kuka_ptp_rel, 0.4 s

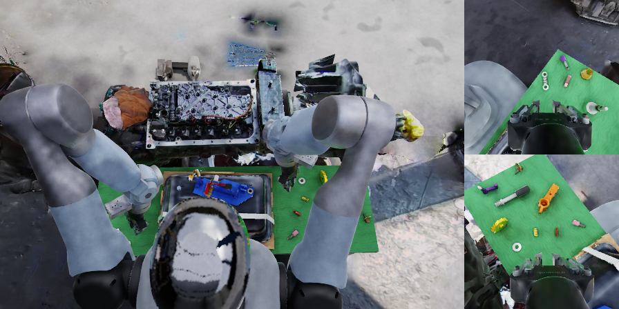R joints -110 -82 42 108 -68 37 20, 343 -230 569, -20 -20 -96, -86 50 8, 22. L joints 107 74 -36 -135 53 -30 9, 167 277 563, -26 23 -94, 77 64 -6, 27. Camera -28 -38 1726, 38 1 -92, 6 -100 1

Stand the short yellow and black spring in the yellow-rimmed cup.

R: PTP_REL {A1 -3.51, A2 -0.80, A3 -0.86, A4 0.90, A5 -4.46, A6 0.55, A7 -5.50}
R: GRIP(22.5)
L: PTP_REL {A1 7.49, A2 5.36, A3 -1.34, A4 3.92, A5 -9.39, A6 -1.26, A7 4.85}
L: GRIP(27.3)
